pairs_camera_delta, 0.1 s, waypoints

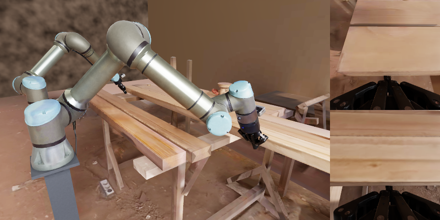R 393 156 873, 42 75 51, 56 23 -80, 1. L -383 -170 1948, 42 74 52, 56 24 -79, 1. Camera 463, 0 -94 -34

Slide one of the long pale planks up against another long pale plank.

R: position x=+2 y=+0 z=+1 rotation rx=+0.1 ry=+0.1 rz=-0.1 grip=+1 | L: position x=+1 y=+1 z=+0 rotation rx=+0.0 ry=-0.4 rz=-0.1 grip=-1
